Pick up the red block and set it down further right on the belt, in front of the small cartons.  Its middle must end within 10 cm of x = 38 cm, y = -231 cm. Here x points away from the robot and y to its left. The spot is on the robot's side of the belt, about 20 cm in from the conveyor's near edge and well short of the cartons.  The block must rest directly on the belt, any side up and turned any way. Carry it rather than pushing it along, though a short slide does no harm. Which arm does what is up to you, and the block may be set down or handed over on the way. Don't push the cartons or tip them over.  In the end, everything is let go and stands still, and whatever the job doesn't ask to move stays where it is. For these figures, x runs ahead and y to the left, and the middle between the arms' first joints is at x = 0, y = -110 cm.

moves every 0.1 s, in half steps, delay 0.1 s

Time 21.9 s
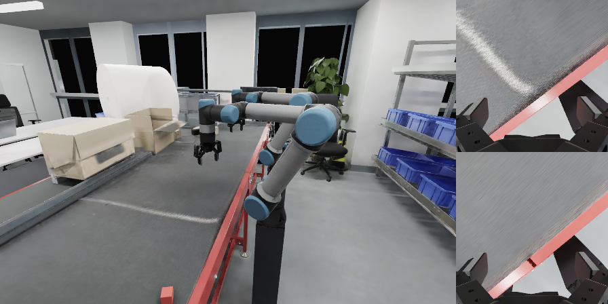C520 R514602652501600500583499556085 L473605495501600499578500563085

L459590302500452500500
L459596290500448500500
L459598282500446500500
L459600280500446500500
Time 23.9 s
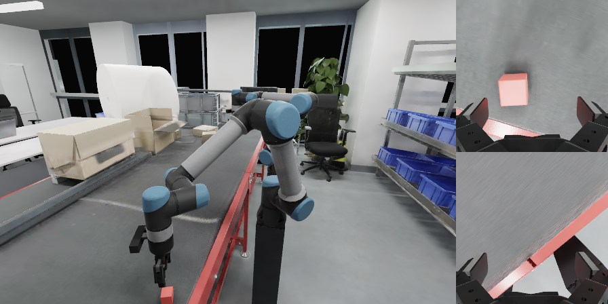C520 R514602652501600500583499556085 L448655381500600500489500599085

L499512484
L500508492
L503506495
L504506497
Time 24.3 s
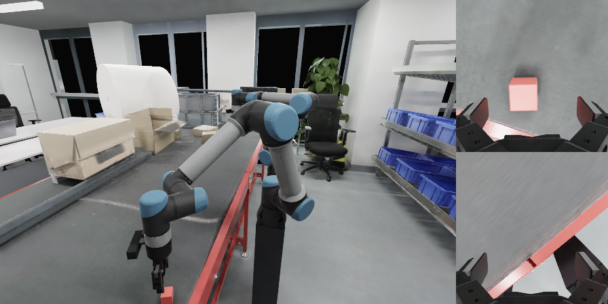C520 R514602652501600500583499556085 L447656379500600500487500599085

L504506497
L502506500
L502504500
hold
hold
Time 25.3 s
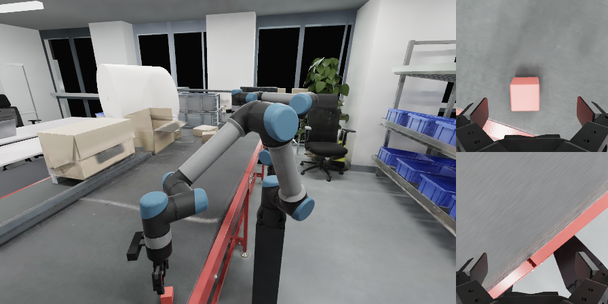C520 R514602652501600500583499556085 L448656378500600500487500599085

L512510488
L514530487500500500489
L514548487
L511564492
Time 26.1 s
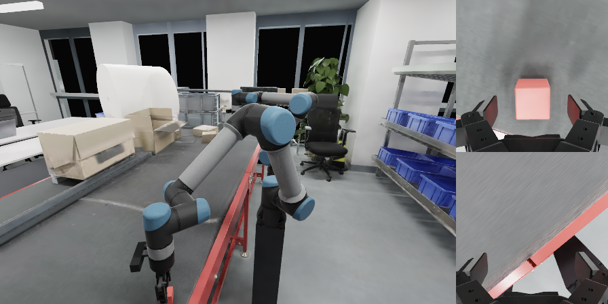C520 R514602652501600500583499556085 L449666376500600500487500599068

L502532502
L502520502500500500460
L502512502500500500460
L502506502502500500460
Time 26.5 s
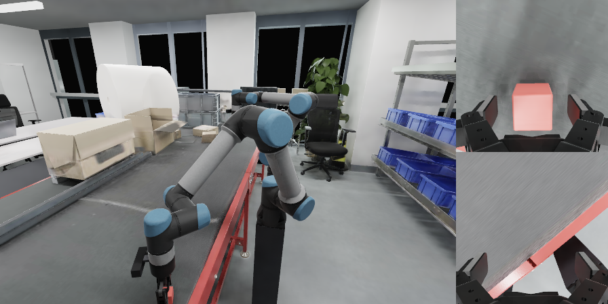C520 R514602652501600500583499556085 L450670376500600500487500599068

L502504502
L502502502502500500460
L502502502500500500460
L500502500500502500467
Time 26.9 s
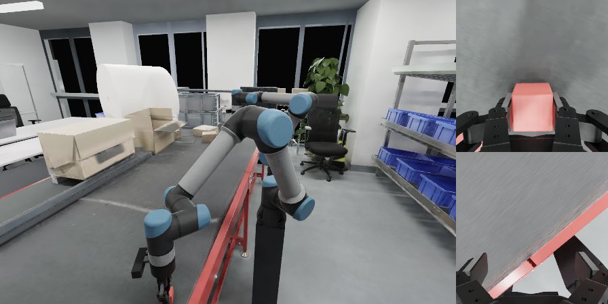C520 R514602652501600500583499556085 L450670376500600500487500599033

L500502500500502500467
L500502502500502500467
hold
hold
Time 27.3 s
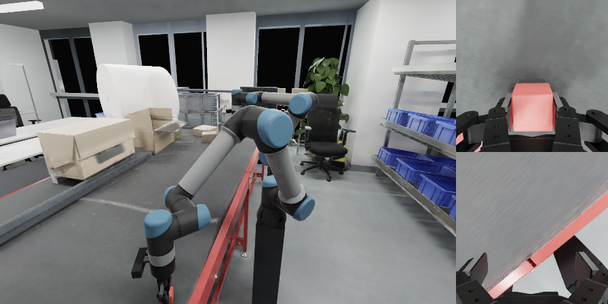C520 R514602652501600500583499556085 L450670376500600500487500599033

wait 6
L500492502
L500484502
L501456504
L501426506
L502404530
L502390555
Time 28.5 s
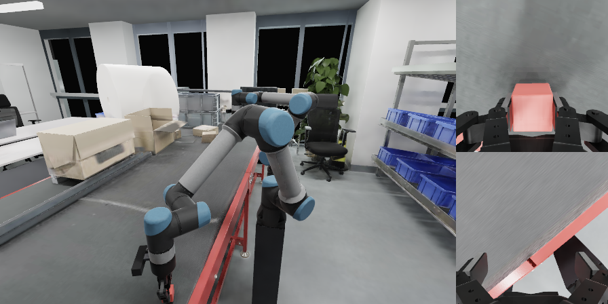C520 R514602652501600500583499556085 L450665377500600500487500599033

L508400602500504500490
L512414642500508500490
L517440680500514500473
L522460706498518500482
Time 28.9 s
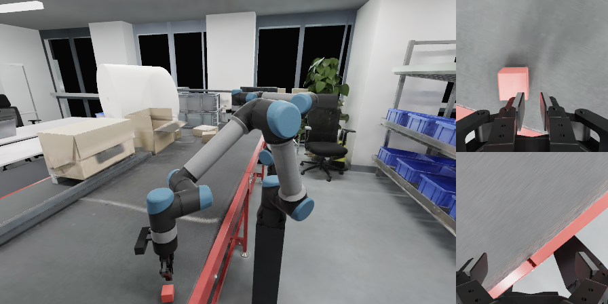C520 R514602652501600500583499556085 L451654389501600501489500599003

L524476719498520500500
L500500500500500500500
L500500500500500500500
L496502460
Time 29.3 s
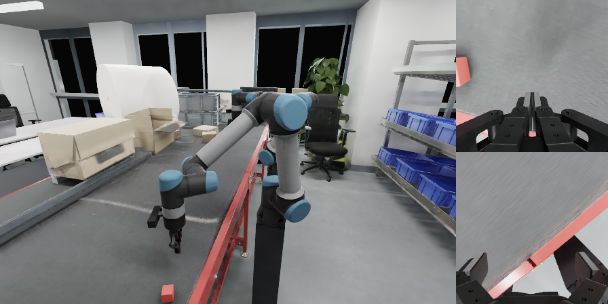C520 R514602652501600500583499556085 L453652405501600500494500600001

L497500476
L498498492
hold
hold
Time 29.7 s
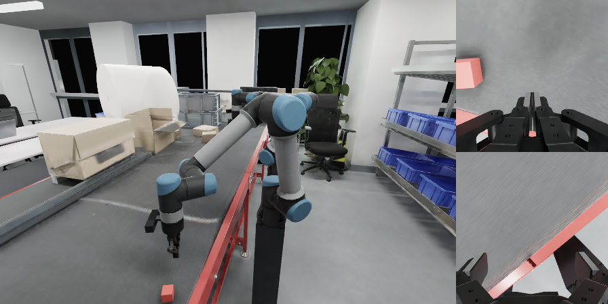C520 R514602652501600500583499556085 L453653402501600500493500600001

hold
L499498496500500500540
L499498494500500500540
L498500480500498500540
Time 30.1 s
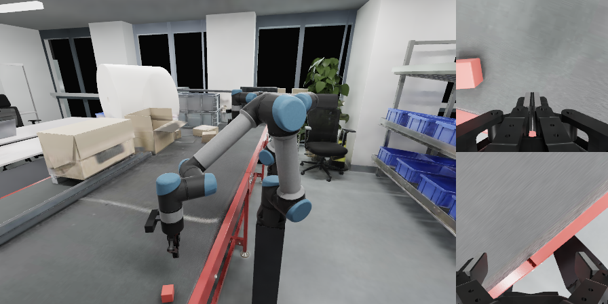C520 R514602652501600500583499556085 L452652402501600500493500600001

L495500464500498500540
L492500440500496500540
L490500418500494500540
L489500400500494502531
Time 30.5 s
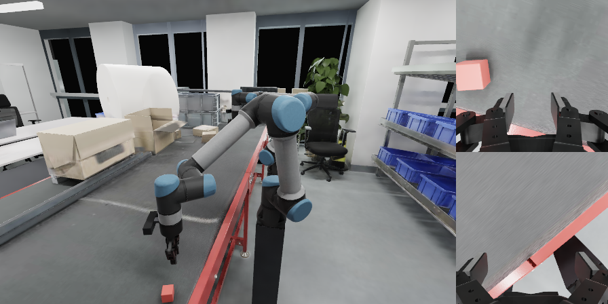C520 R514602652501600500583499556085 L452652397501600500492500600041

L488502388500492502527
L490502396500494502525
L491502404500494500515
L494514428
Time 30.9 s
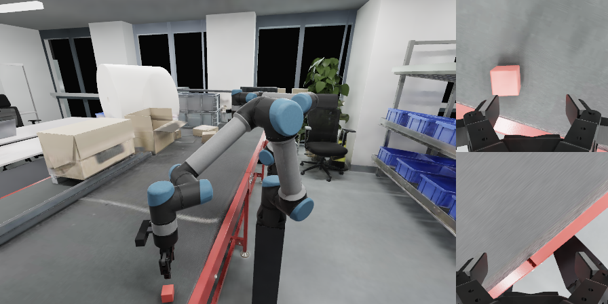C520 R514602652501600500583499556085 L450652384500600500489500599068

L496526450
L498550468
L499572482
L498584490
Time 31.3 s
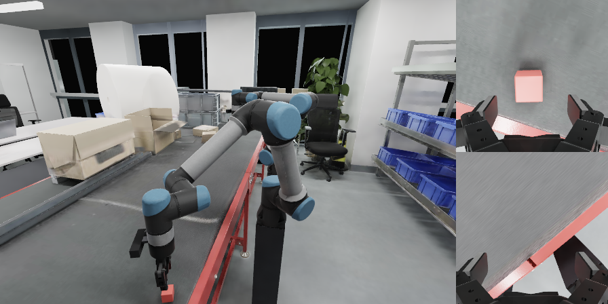C520 R514602652501600500583499556085 L450656379500600501488499599068

L499590496
L502582498
L502570500
L504552499
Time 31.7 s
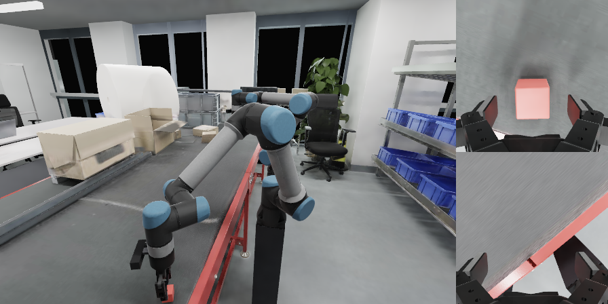C520 R514602652501600500583499556085 L449666378500600501488499599068

L504536499
L504522499498500500460
L504514501498500500460
L504508501498500500460
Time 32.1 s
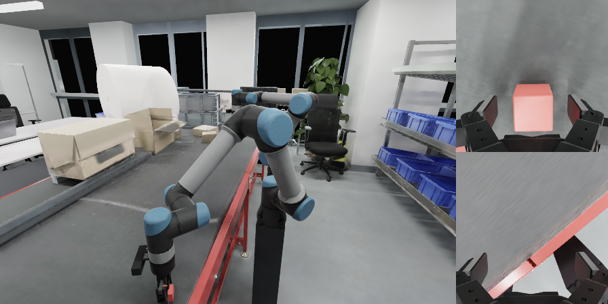C520 R514602652501600500583499556085 L449670378500600500488500599068

L502506502
L502504502500500500460
L502504502500500500460
L500504502500500500467
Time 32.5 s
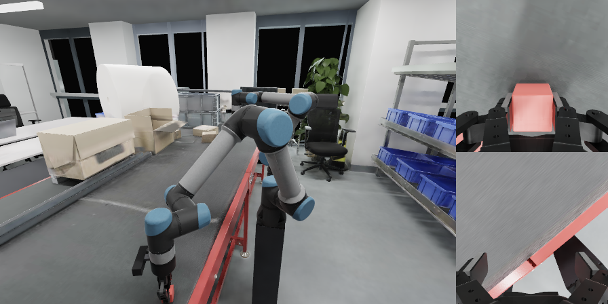C520 R514602652501600500583499556085 L450670378500600500488500599034

L500504502500500500467
L500504502500500500467
L502504502
L502504502
L502504502
L502504502
L502504502
L502504502
L502504502
L502504502
L502504502
L502504502
L502504502
L502504502
L502504502
L502504502
L502504502
L502504502
L502504502
L502496502
L502488502
L503458506
L502428508
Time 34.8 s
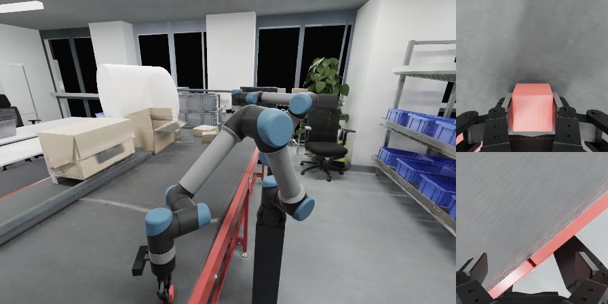C520 R514602652501600500583499556085 L450670378500600500488500599034

L504404530
L504390554
L507400600500504500490
L513414642500508500490
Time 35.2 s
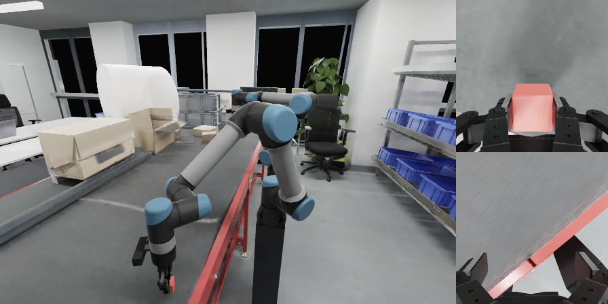C520 R514602652501600500583499556085 L450659382500600500488500599034

L518440678500514500490
L523460703500518500490
L526476717500520500490
L526486725500522502490
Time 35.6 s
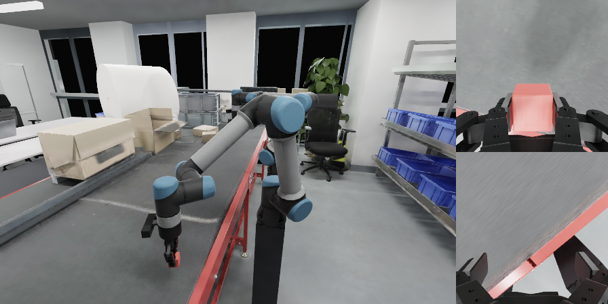C520 R514602652501600500583499556085 L452652403501600500493500600034

L526492729500522502490
L527494731500522502490
L529496731500522502490
L529496731500522500490
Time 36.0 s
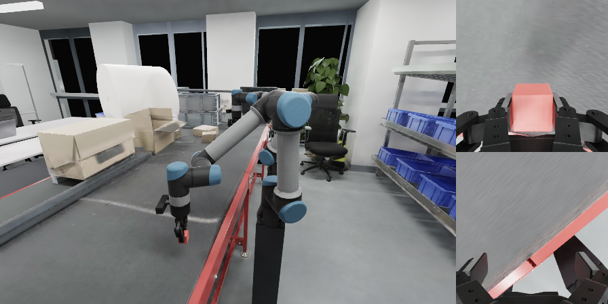C520 R514602652501600500583499556085 L455651431500600500502500600034

L529496731500522500490
L529496731500522500490
L531496730500522502490
L531498730500522502490
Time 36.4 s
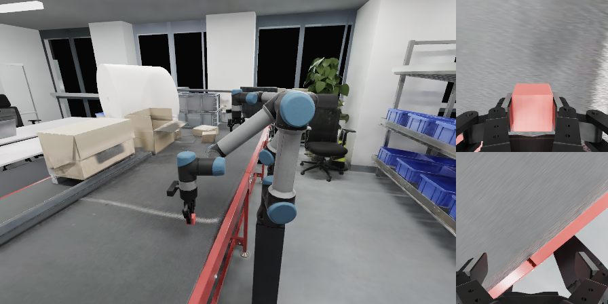C520 R514602652501600500583499556085 L458651458501600500511500599033

L531498730500524502490
L531498730500524500490
L531498730500524500490
L533498730500522500490
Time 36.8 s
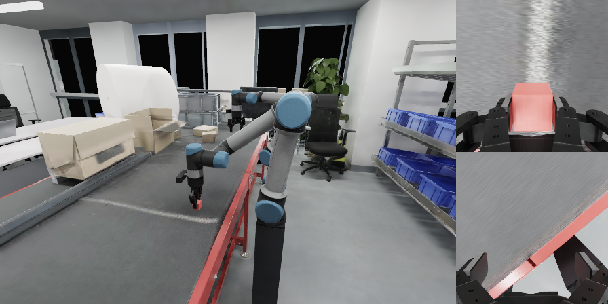C520 R514602652501600500583499556085 L461651486500600500521500598033

L533498730500522500490
L533498730500522500490
L533496730500522500490
L531496732500522500490
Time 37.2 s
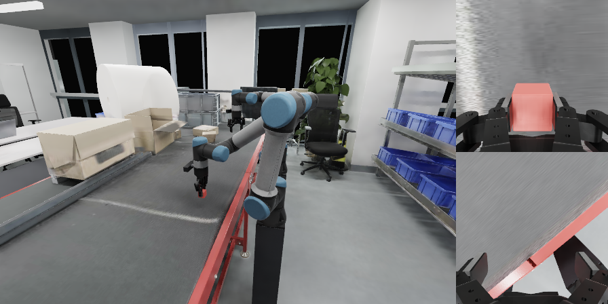C520 R514602652501600500583499556085 L464651513501600500530500596033

L529496733500524500490
L530496735500524502490
L530498735500524502490
L530498735500522502490
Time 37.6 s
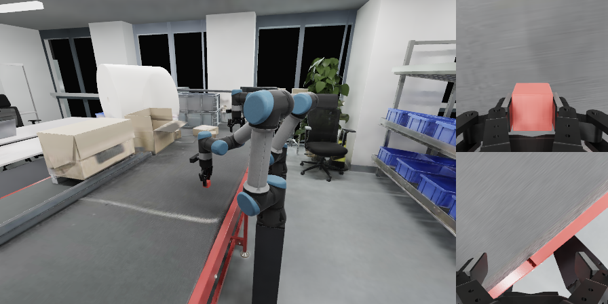C520 R514602652501600500583499556085 L467651541501600500539500592033

L530498735500522500490
L530498735500522500490
L529506733502522500490
L528514729502522500490
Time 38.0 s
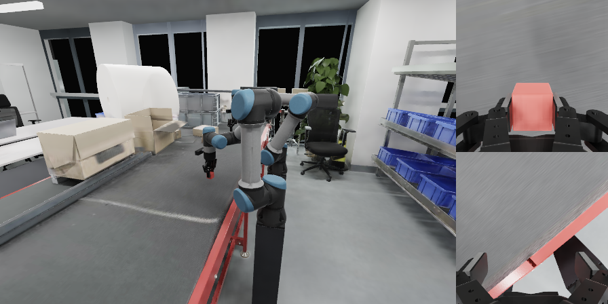C520 R514602652501600500583499556085 L470651569500600500547500588033

L527530711502520500490
L525546693500518500490
L522558653500514500490
L517568617500510500490
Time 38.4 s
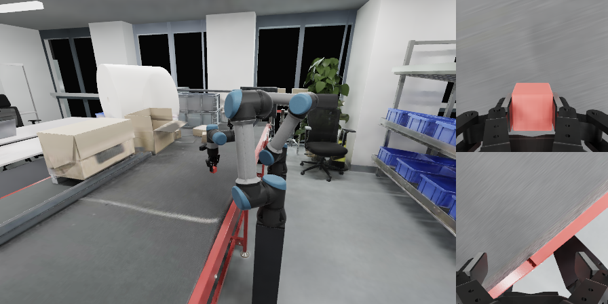C520 R514602652501600500583499556085 L473655593501600500554499584033

L513568577500508500490
L509566547
L505558527
L503548516
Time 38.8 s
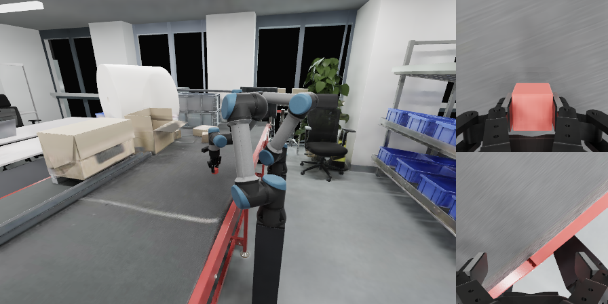C520 R514602652501600500583499556085 L474663602501600500556500583033

L504536509
L503526504
L504518501
L504510501
